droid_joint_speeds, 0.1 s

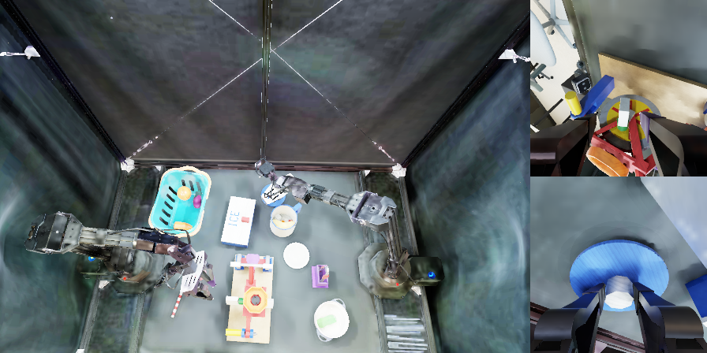R joints -34 27 1 -7 43 20, 298 -45 31, 24 21 -95, -65 76 0, 26. L joints 1 -23 44 -40 47 -162, -102 158 164, -47 -42 -77, 87 -6 -50, 42. Camera -229 5 1247, 44 -1 -90, 2 -100 2

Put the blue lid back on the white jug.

[0.00, 0.00, 0.00, 0.00, -0.01, 0.00, 1.00, -0.01, -0.01, 0.01, 0.00, 0.00, -0.01, 0.29]
